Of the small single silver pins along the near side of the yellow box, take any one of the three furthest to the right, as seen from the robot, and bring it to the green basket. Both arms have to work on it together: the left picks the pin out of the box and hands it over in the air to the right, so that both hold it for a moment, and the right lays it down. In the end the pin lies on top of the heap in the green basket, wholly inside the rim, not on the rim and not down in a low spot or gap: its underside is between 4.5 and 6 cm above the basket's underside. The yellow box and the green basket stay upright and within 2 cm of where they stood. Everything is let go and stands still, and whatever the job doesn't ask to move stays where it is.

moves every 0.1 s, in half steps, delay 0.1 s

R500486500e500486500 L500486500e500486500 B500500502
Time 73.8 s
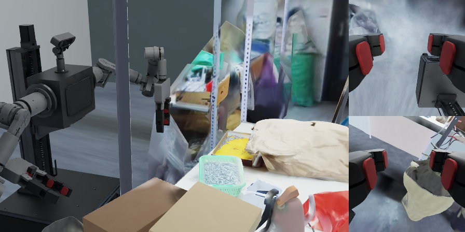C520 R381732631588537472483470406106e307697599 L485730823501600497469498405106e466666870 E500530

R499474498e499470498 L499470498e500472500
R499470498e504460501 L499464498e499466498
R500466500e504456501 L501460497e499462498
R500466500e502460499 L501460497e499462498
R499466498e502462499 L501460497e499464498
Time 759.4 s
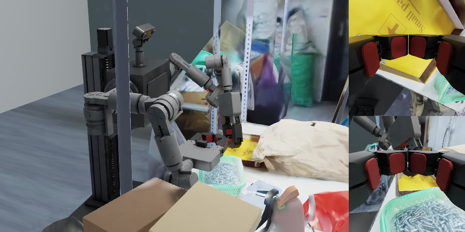C520 R550685680546497589589500454001e489621579 L575719715509593466522464409001e571664800 E500530

L500514500
L500510500
L499508503
L499506503
L498506501
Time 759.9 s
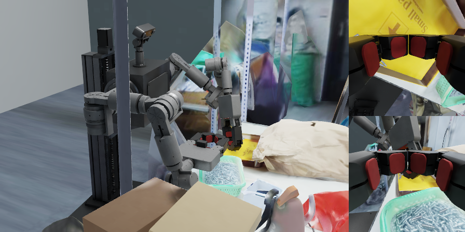C520 R550685680546497589589500454001e489621579 L575721715509593466522465409001e570666801 E500530

hold
L500502500
hold
L499502498
L497502497500504500499
L496500495500508500499
L496500495501510502499
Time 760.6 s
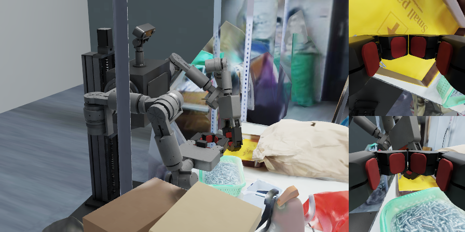C520 R550685680546497589589500454001e489621579 L575722714509593465519464409001e570666801 E500530

L495500491501512502499
L494500489500516500499
L493500488500518500499
L493500486500518500499
L494500485500520500499
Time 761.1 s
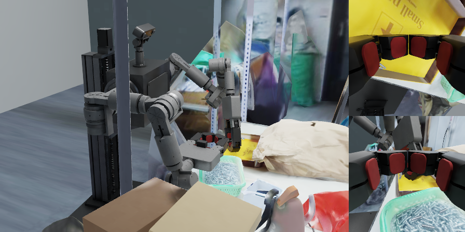C520 R550685680546497589589500454001e489621579 L575722712504593465506464407001e571664801 E500530

L492500484501524502500
L492500484501524502500
L491500482500524500500
L490500480500526500500
L490500480501528502500
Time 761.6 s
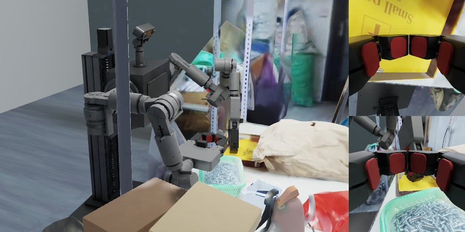C520 R550685680546497589589500454001e489621579 L573722708497594465487465407001e571662799 E500530

L490498480501528502500
L490498480500528500500
L490500480500526500500
L491500482500526500500
L491498482500526500500
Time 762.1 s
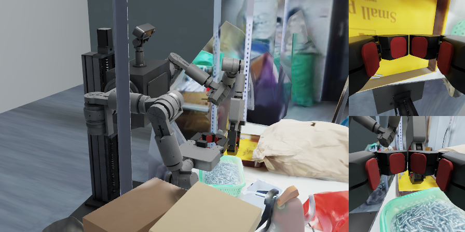C520 R550685680546497589589500454001e489621579 L572722703487594468462465414001e571657792 E500530

L491498482501526502500
L492500484499526503500e490490463
L492498484498524501500e489492464
L492500486500522500500
L495500487500520500500
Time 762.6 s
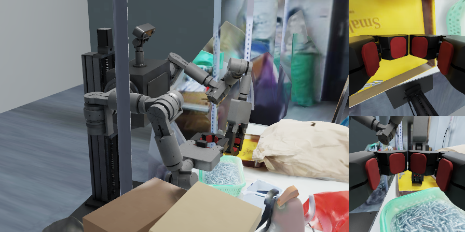C520 R550685680546497589589500454001e489621579 L570722698480594471443465426001e570653785 E500530

L495498487500518500500
L494498489501514502500
L495498491501514502500
L497500493500512500500
L497500493500508500500
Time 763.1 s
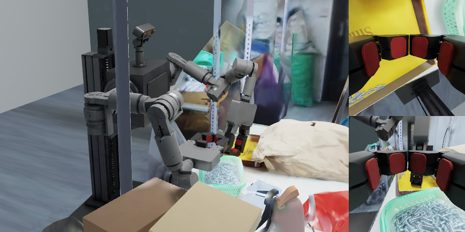C520 R550685680546497589589500454001e489621579 L569722696476594474433465434001e569648780 E500530

L499498496
L497498497500504500500
hold
hold
L498496501
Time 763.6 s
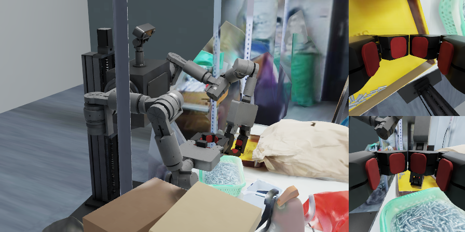C520 R550685680546497589589500454001e489621579 L569722695475594475432465436001e568646778 E500530

L500492500
L500492500
L498490501
L498486501
L498482501
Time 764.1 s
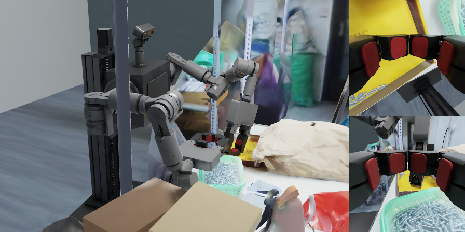C520 R550685680546497589589500454001e489621579 L569721695475594475431465436001e568645778 E500530

L500476500
L500472500e495486487
L500470500e495484487
L498470501
L500476500
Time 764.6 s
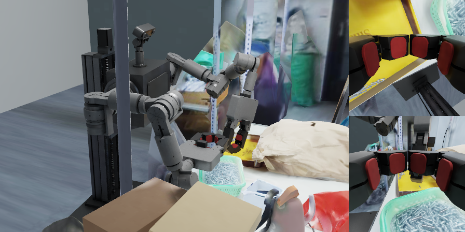C520 R550685680546497589589500454001e489621579 L569714695475594475432465436001e568642776 E500530

L500488500
hold
hold
hold
L502488499489506493500
L504476499477512489500
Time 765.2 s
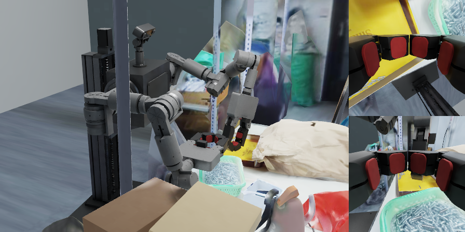C520 R550685680546497589589500454001e489621579 L569711694476593473429464439001e568642778 E500530

L504482500482508492500
L505488502482508492500
L506482498474512488500
L504482500469514486500
L507484502469514486500e492576552
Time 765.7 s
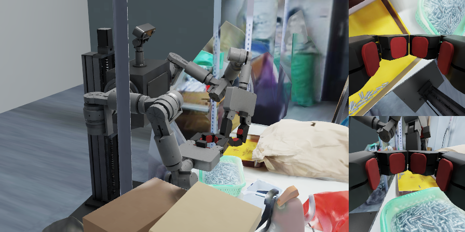C520 R550685679546497589589500454001e488621579 L570706694482587454420460456001e571655790 E500530

L506488500469514486500e486574548
L506490500469514486500
L505494502470514488500
L504494500470514488500
L504498500471514485500
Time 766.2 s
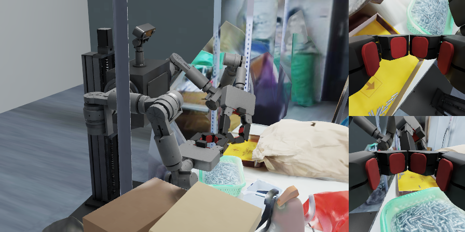C520 R550685679546497589589500454001e488621579 L571703693484573434410461479001e566673805 E500530

L505498502469514486500
L503500503470516488540
L503502503470516488540
L503502501469514486540
L503504501469514486540
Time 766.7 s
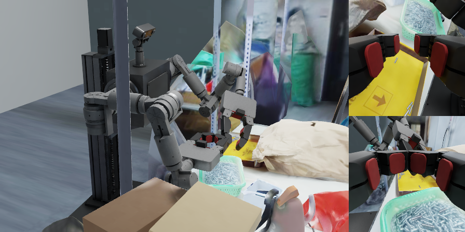C520 R550685679546497589589500454001e488621579 L573702694482555418404471502028e555688816 E500530

L501510502470514488540
L501514504470514488535
L501516504472512489536
L503516501477510490513
L500514500480510493500
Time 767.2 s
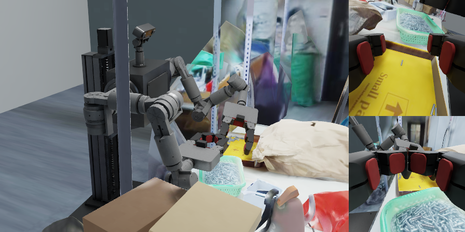C520 R550685680546497589589500454001e488621579 L574706694477535409403486519106e545698821 E500530

L500512500485508493500
L501510502487506494500
L501510502488506496500
L500510500490506495500
L500508500490504497500
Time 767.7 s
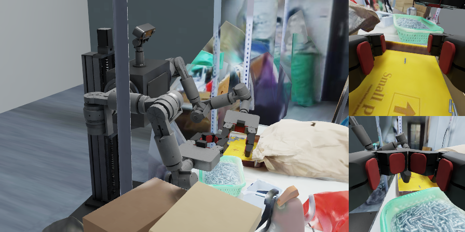C520 R550685680546497589589500454001e488621579 L574710695473525407404494527106e542699820 E500530

L500506500490504497500
L500506500492504497500
L498506501495504498500
L500504500495502498500
L500504500495502498500
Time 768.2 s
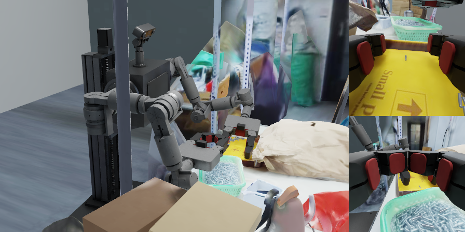C520 R550685680546497589589500454001e488621579 L574712695470520407405498530106e542699819 E500530

L500504500
L501506502496502500500
L501502502495502498500
L500502500495502498500
L500504500
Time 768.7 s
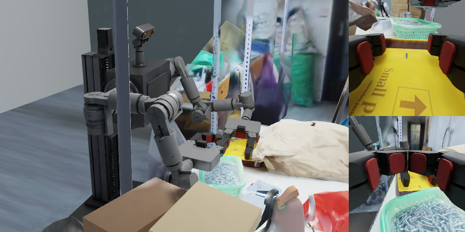C520 R550685680546497589589500454001e488621579 L574713695469517406405501532106e543699818 E500530

L500504500496502500500
L500504500495504498500
L500504500
L500502500497502497500
L500502500
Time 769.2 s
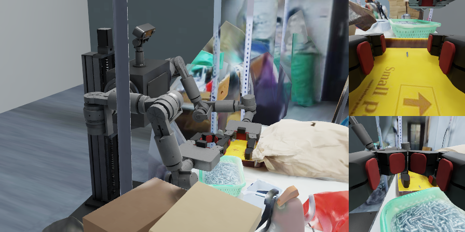C520 R550685680546497589589500454001e489621579 L574714695467515407406504534106e544698817 E500530

hold
hold
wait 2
L500502500
L500504500
L499504498
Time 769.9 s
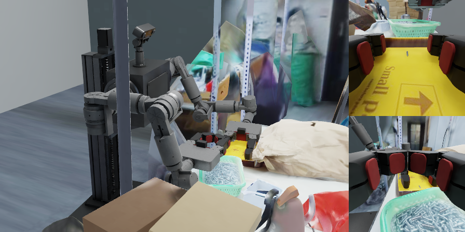C520 R550685680546497589589500454001e489621579 L574715695467514407406504534106e544698817 E500530

L499504498
L500504500
L500506500
L499504498
hold
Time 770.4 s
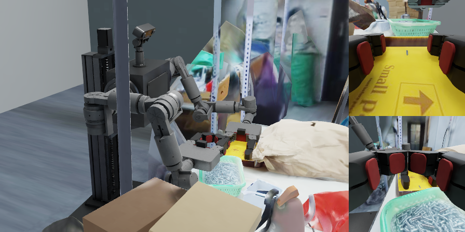C520 R550685680546497589589500454001e489621579 L574716695467514407406504534106e544698817 E500530

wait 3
L501502502
L503504501
L503504501
hold
hold
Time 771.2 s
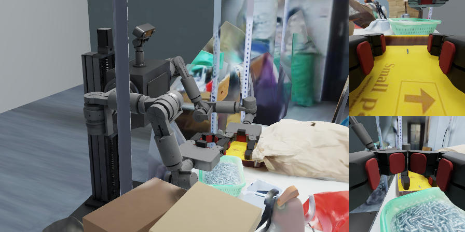C520 R550685680546497589589500454001e489621579 L574716695467514407406505534106e545698817 E500530

hold
hold
hold
L500502500
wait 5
L500502500
L500504500
hold
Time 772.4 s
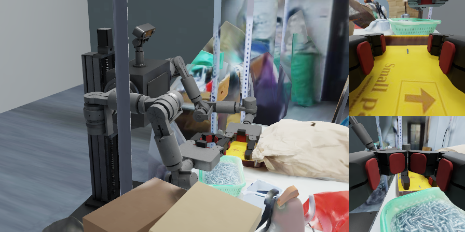C520 R550685680546497589589500454001e489621579 L574716695467514407406505534106e545698816 E500530

hold
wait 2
L502500499498500501460
L500500500498500501460
L500500500500500500460
L500504500500500500460
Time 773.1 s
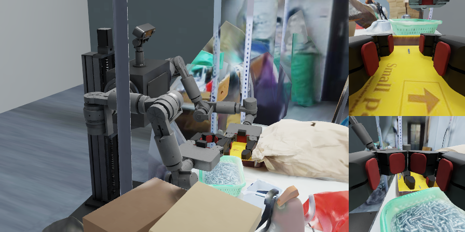C520 R550685680546497589589500454001e489621579 L575717694467513406406505534013e545698816 E500530

L500502500500500500496
L500502500500500500494
L500500500
L500500500
hold
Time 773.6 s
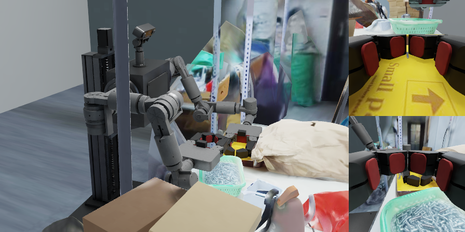C520 R550685680546497589589500454001e489621579 L575717694467513406406504533002e545698816 E500530

hold
hold
L500498500498500501507
L499498498
hold
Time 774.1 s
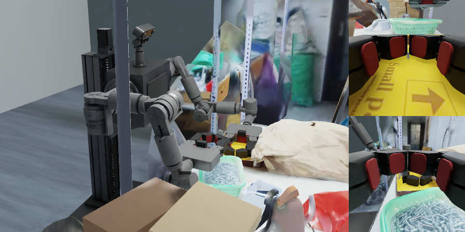C520 R550685680546497589589500454001e489621579 L575717694467513406406504533002e545698816 E500530

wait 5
L500496500
L500494500
L500494500
L500492500
L500492500
L500492500
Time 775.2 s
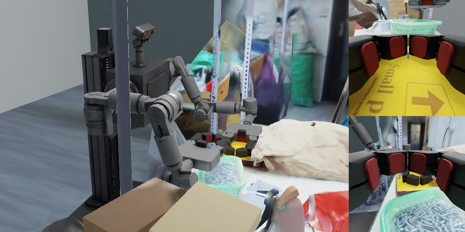C520 R550685680546497589589500454001e489621579 L575716694467513406406505534002e545698816 E500530

L498494501
L498494501
hold
hold
hold
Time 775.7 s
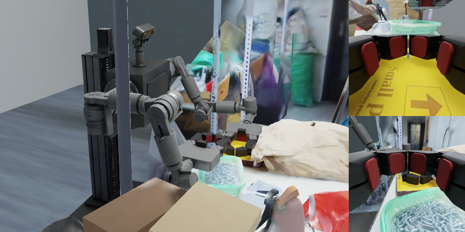C520 R550685680546497589589500454001e488620579 L574715694467513406406505534002e545698816 E500530

hold
R500500500500500500540 L500498500505502496500
R500500500500500500540 L500500500509502495500
R500500500494498502540 L500502500513500495500
R500500500491498505540 L501500502516500496500
R500498500488498507540 L501500502517500494500
R500498500483498506529 L498500501519500493500
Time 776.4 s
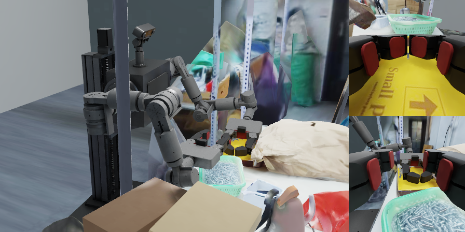C520 R549685680545503589589500455094e488614581 L574715695467525409406504535002e547696817 E500530

R503498501481498507515 L498500501519500493500
R501498502482498509500 L501502502521500492500
R501498504479498508500 L501500502521500492500
R501500504478498508500 L501500502522500492500
R501500504476498511500 L499502503522500492500
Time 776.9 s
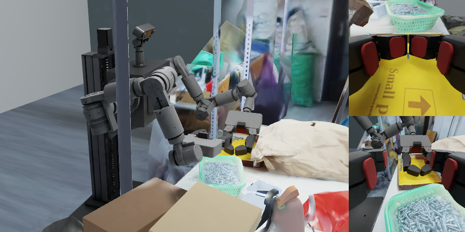C520 R549685681542522588590499457106e484595591 L574715695469543415407503536002e551692818 E500530

R502500506476498511500 L501500502524500491500
R500500506476498509500 L501502502524502491500
R500502506474498510500 L501500502524502491500
R501502508475496512500 L501502502522500492500
R502502510475496512500e460450569 L500502500522500490500
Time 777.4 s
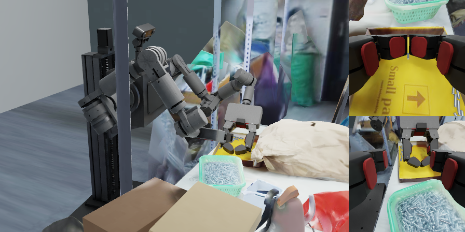C520 R550685682537545581591500459106e477578610 L574716695473563427407503537002e560683813 E500530

R501502508472498511500e456456564 L499504503522502490500
R501500508472498511500 L501502502522502492500
R502504512475496512500 L500504500522502492500
R501506515475496512500e476486567 L500504500520502490500
R502508516474496510500e472488545 L499502503520500490500
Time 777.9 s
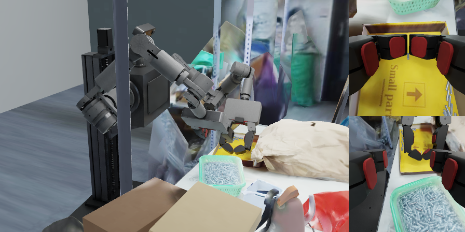C520 R551687684529567568592500460106e470570628 L573717696477578441408503539002e566673805 E500530

R504504516476496509500 L499502503519500493500
R504508518476498509500 L500504500517502494500
R504510522476498509500 L501504502517502494500
R507508523481498507500 L500502500511500494500
R508510521487498505500 L500500500507500495500
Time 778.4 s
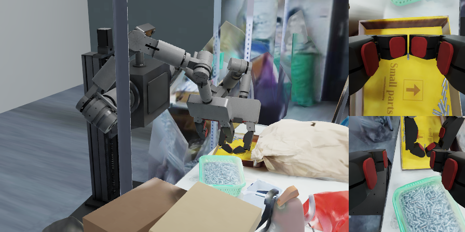C520 R551689690521582554593500463106e466569634 L573717696482587453408503540002e570665797 E500530

R507510519491498504500 L500500500506500498500
R506508515493498503500 L499504503506500498500
R503510514
R505510513
R505508513e511506483
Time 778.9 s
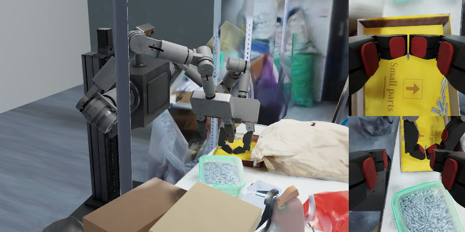C520 R553691694519585549593500464106e468571634 L573718697483589457408502540002e570663795 E500530

R504508511e509504479
R505504509
R503506507
R503506507
R503506507e510506477
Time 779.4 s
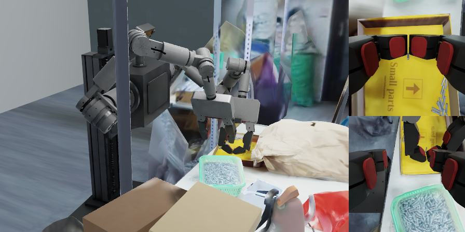C520 R554693696519585549593500464106e470572631 L573718697483589457408502540002e570663794 E500530

R503504507e510506470
R506502504 Le496504489
R503504503 Le496504489
R501504504
R501502504e509506478
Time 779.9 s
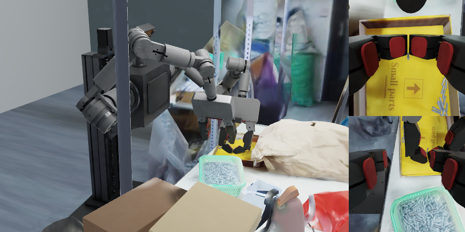C520 R555694698519585549593500464106e472573628 L573718696484589456408503540002e569663793 E500530

R501502504e509506473
R503500503
R503504501
R501502504
R501502504e508508482
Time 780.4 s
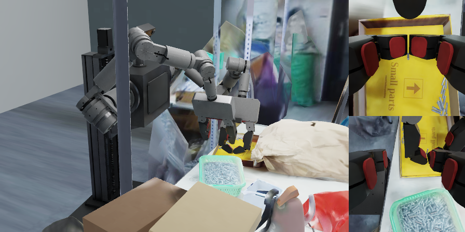C520 R555694699519585549593500464106e473574625 L573718697484589457408503540002e569663793 E500530

R501504504e510508477
R503502501
R503502503
R501502504
R499504503e509508484
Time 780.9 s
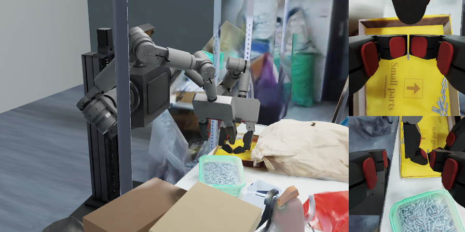C520 R555695700519585549593500464106e474575623 L573718697484589457408503540002e569663793 E500530

Re509508484
hold
hold
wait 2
R505506509
R508510516
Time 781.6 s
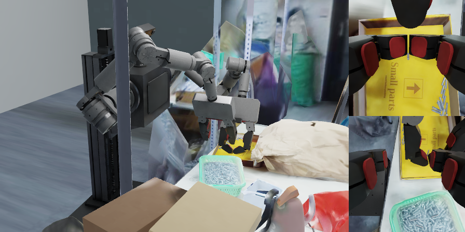C520 R556696701519585549593500464106e475576622 L573718697484589457408503540002e569663793 E500530

R506512517
R506512515
R505510513e515514494
R505508513e515516490
R506508511
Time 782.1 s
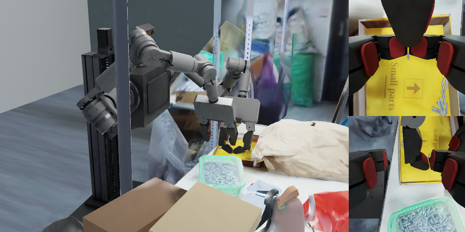C520 R557699705519585549593500464106e478579623 L573718697484589457408503540002e569663793 E500530

R505508509
R505506509
R504506509
R503506507e512512487
R502504506e513514482
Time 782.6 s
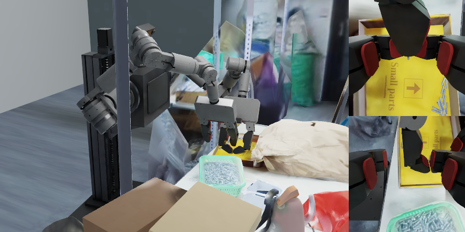C520 R558701707519585549593500464106e480581623 L573718697484589457408503540002e569663793 E500530

R506502504
R502504506
R502504506
R501504504
R501504504e510512488
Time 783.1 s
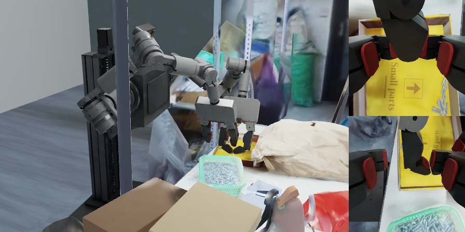C520 R559702708519585549593500464106e482583621 L573718697484589457408503540002e569663793 E500530

R501502504e511514485
R503502503
R503502503
R501502504
R501502504
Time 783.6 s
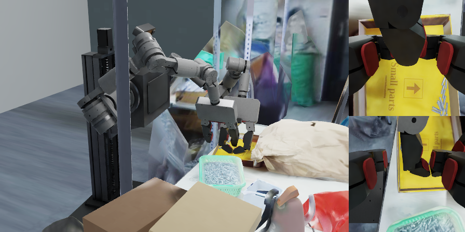C520 R560702709520585549593500464106e483584620 L573718697484589457408503540002e569663793 E500530

R501504504
R501504504
R501502504e508510493
R501502504e508510493
hold
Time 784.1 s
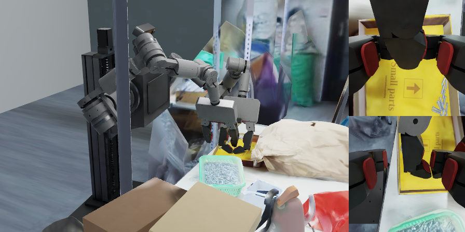C520 R560703711520585549593499464106e484585620 L573718697484589457408503540002e569663793 E500530

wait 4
R500502500
R499504498
R497504499
R497504499
R499504498
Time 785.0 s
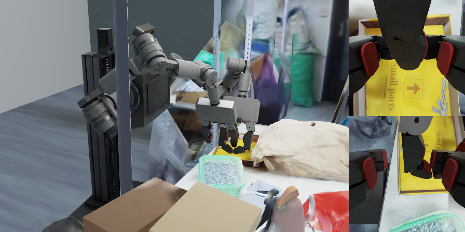C520 R559704711519585549593500464106e485586619 L573718697484589457408503540002e569663793 E500530

hold
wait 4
R500502500
R499504498
R499504498
hold
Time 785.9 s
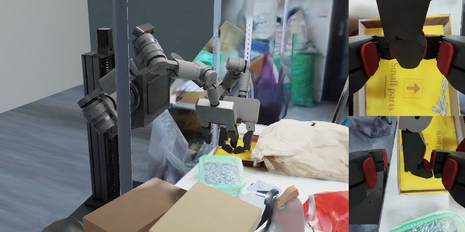C520 R559705710519585549593500464106e485586619 L573718697484589457408503540002e569663793 E500530

hold
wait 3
R499502498
hold
R499504498
hold
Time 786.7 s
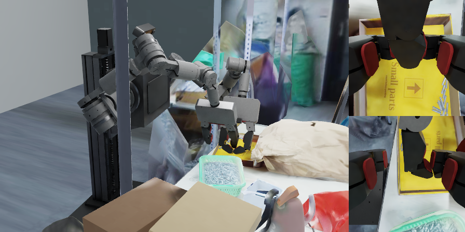C520 R560705710520585549593499464106e485586619 L574718697484589457408503540002e569663793 E500530

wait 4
R500498500
R501498502
R501496504
R501496504
hold
hold
